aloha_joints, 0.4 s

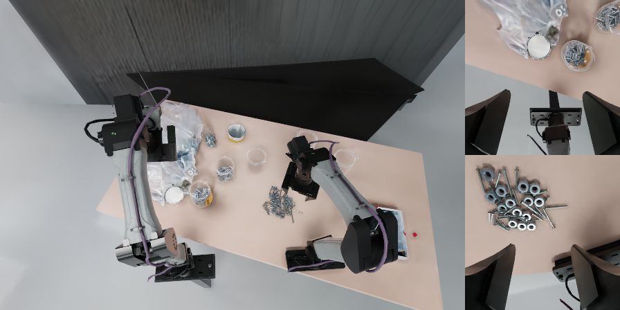R joints 12 77 59 -65 8 38, 209 -186 128, 15 -11 -98, -44 -90 3, 66. L joints 11 85 111 -88 6 10, 271 269 326, 48 -1 -88, -2 -100 0, 87. Camera -125 49 954, 53 -1 -85, -5 -100 -2
[0.185, 1.482, 1.935, -1.535, 0.105, 0.179, 1.00, 0.213, 1.337, 1.035, -1.143, 0.141, 0.663, 0.75]

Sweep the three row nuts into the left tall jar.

[0.185, 1.482, 1.935, -1.535, 0.105, 0.179, 1.00, 0.525, 1.362, 0.738, -0.860, 0.237, 1.185, 0.76]
